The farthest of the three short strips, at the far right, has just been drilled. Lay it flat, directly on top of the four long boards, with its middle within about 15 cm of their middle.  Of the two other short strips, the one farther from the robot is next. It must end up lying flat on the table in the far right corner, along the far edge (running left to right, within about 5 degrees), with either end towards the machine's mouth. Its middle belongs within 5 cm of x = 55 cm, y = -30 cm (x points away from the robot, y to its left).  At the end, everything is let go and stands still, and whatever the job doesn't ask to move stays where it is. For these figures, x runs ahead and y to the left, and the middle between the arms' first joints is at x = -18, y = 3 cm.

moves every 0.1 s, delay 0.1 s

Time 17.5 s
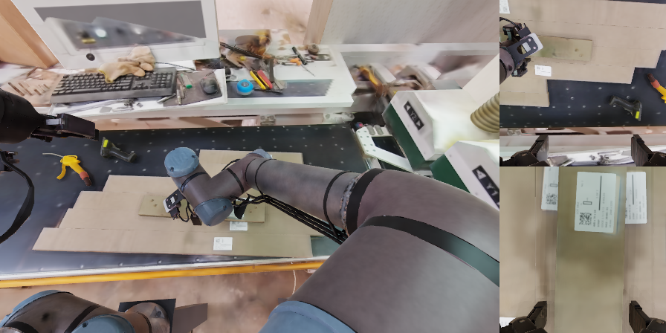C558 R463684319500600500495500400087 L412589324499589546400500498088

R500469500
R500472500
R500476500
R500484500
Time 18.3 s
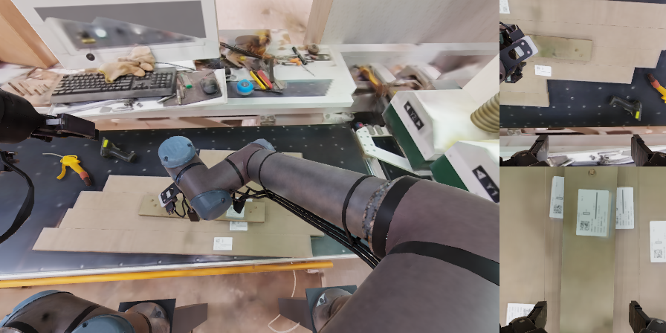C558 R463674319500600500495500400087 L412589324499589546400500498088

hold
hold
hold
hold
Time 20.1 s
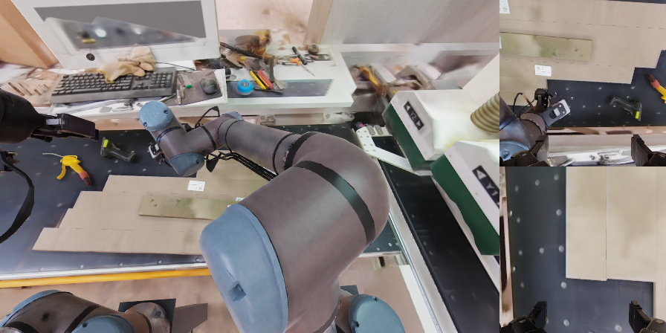C558 R447670373502594534496534406087 L412589324499589546400500498088

hold
hold
hold
hold
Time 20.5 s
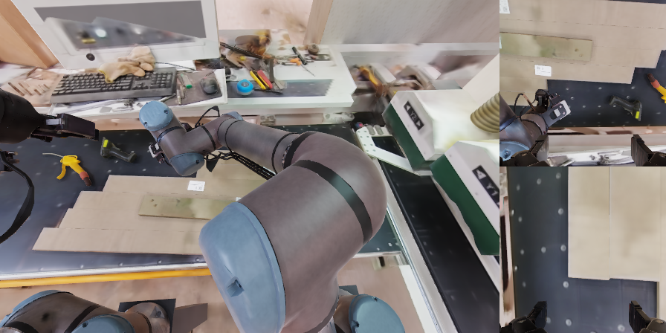C558 R446670373501594534496534406087 L412589324499589546400500498088

hold
R499505502500500500460
R498511504500500500460
R497516507500500500460
R496519509
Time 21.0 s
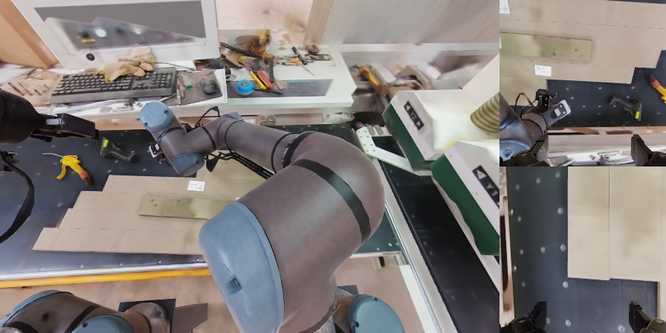C558 R446671374501594534496534406080 L412589324499589546400500498088

R496520511500500500460
R496521511500500500460
R496521511500500500460
R496519510500500500460
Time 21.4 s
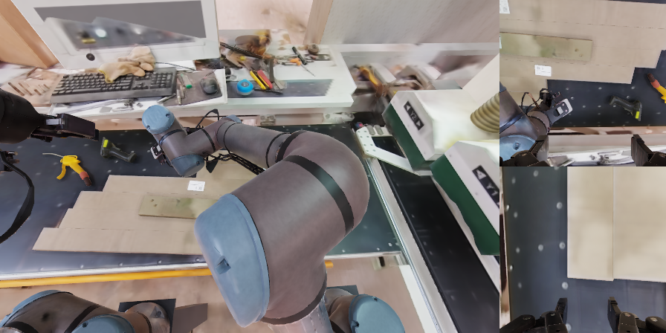C558 R445676376501594534496534406041 L412589324499589546400500498088

R497519508500500500464
R497520507500500500479
R498522506500500500491
R498523506500500500493
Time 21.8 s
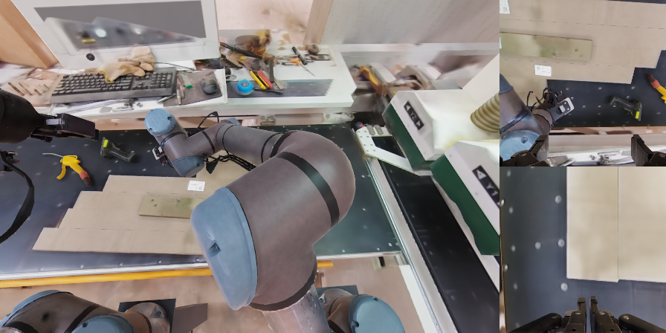C558 R445680378501594534496534406004 L412589324499589546400500498088

R498520505
R502519504
R506517502
R512512501
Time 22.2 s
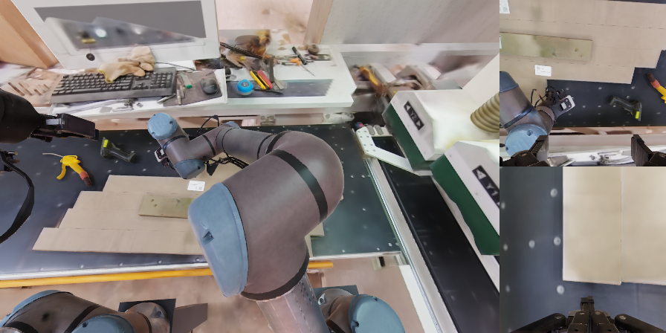C558 R444685379502594534496534406000 L412589324499589546400500498088

R518509500
R521505499
R523502499
R524499499
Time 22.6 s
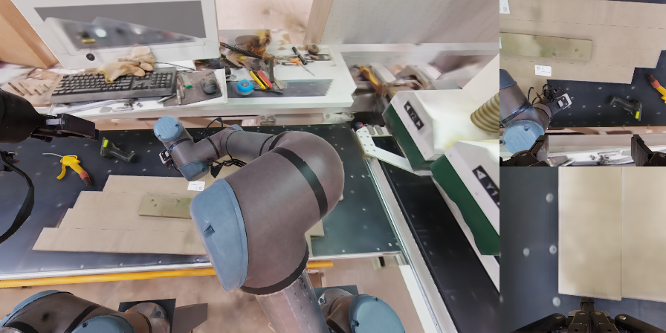C558 R448688379502594534496534406000 L412589324499589546400500498088

R525499499
R522499500
R522499500
R522499500
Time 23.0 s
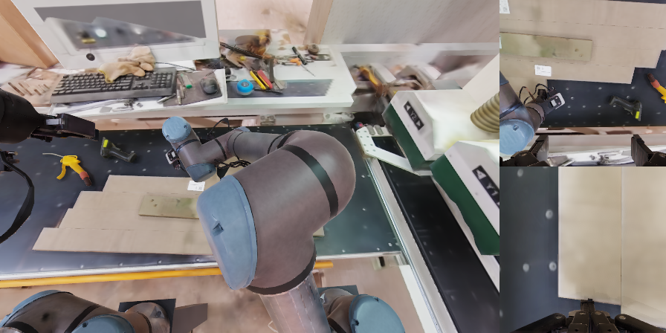C558 R454689379502594534496534406000 L412589324499589546400500498088

R523499500
R524499500
R525499500
R525498500
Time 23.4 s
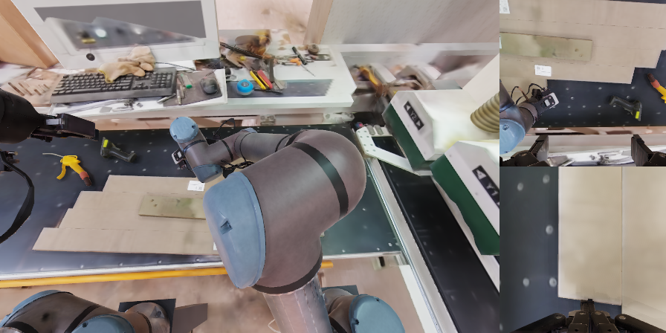C558 R459689379502594534496534406000 L412589324499589546400500498088

R525498499
R522498499
R522498499
R522499500
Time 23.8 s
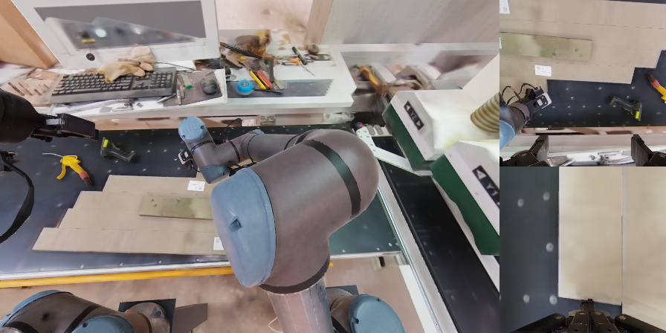C558 R465688379502594534496534406000 L412589324499589546400500498088

R523499500
R524499500
R525499500
R525499500
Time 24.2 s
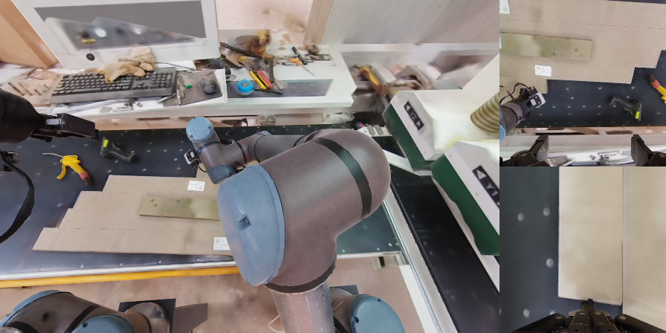C558 R470689379502594534496534406000 L412589324499589546400500498088

R525499500
R522498500
R522498499
R522498499
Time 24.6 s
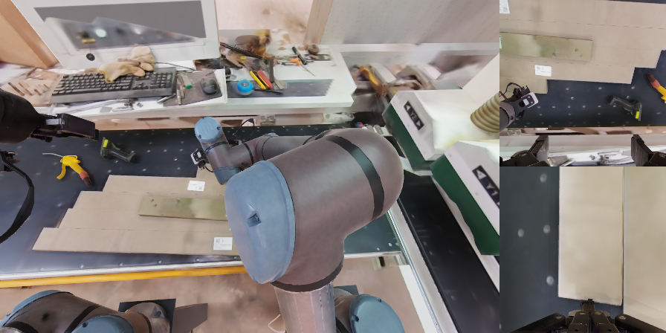C558 R476689379502594534496534406000 L412589324499589546400500498088

R523499499
R524499500
R525499500
R525499500
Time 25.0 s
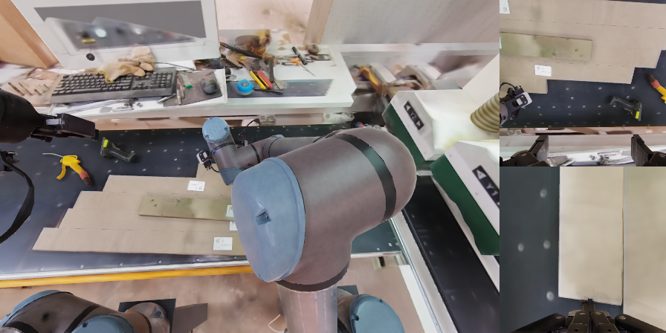C558 R482688379502594534496534406000 L412589324499589546400500498088

R525499500
R522499500
R522499500
R522499499
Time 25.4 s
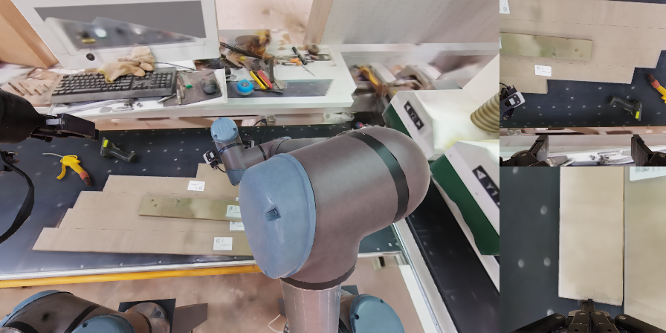C558 R487688379502594534496534406000 L412589324499589546400500498088

R523499499
R524499499
R525498500
R525498500
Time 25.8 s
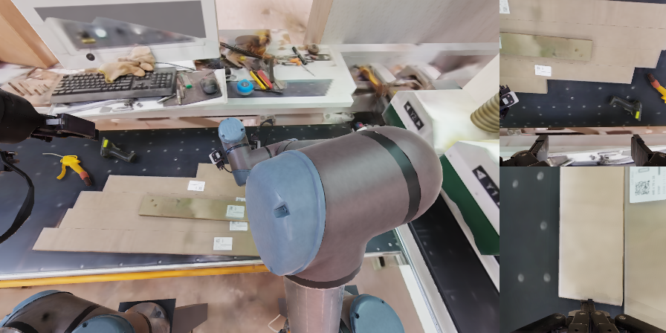C558 R493689379502594534496534406000 L412589324499589546400500498088

R525498500
R522499500
R522499500
R522499500
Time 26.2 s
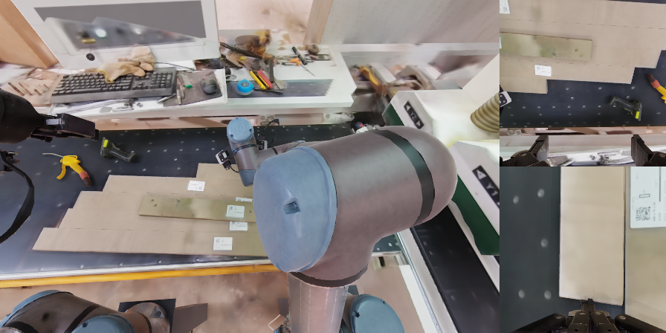C558 R499688379502594534496534406000 L412589324499589546400500498088

R523499499
R524499499
R525499499
R525499500
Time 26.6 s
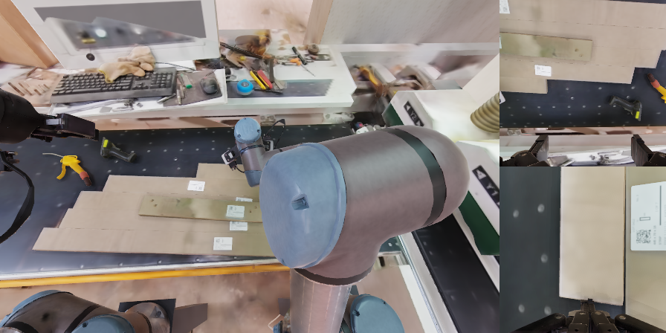C558 R504688378502594534496534406000 L412589324499589546400500498088

R525499500500499500500
R522499500
R516499500
R510499500
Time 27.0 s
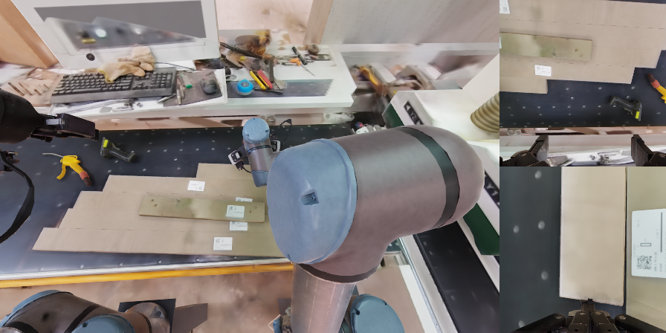C558 R510688378501594534496534406000 L412589324499589546400500498088

R503496500
R497493500
R495480500
R493468500
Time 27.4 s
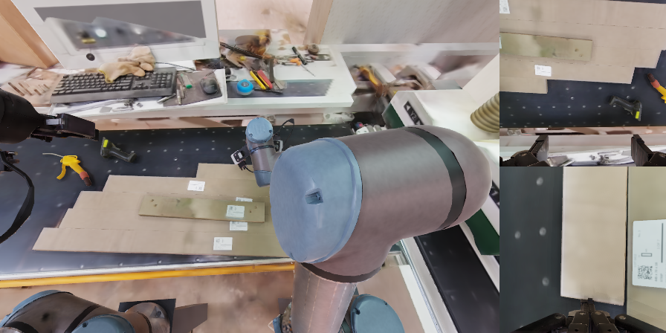C558 R512688378501594534497534406000 L412589324499589546400500498088

R495457500
R498449500
R502453499500500500540
R505458499500500500540
